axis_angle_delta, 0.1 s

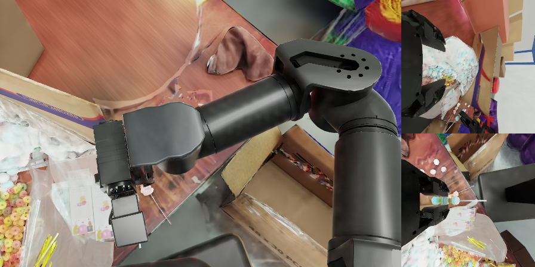R 300 -16 109, 0 0 -100, 14 99 0, 25. L 273 439 269, 75 -33 -58, -40 -92 0, 82. Camera 147 -47 863, 26 -19 -95, -35 -93 9

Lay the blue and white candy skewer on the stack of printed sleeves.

right position: 0.8 6.1 -1.5; rotation: -0.06 0.07 -1.00 5.5; gripper: 2.3
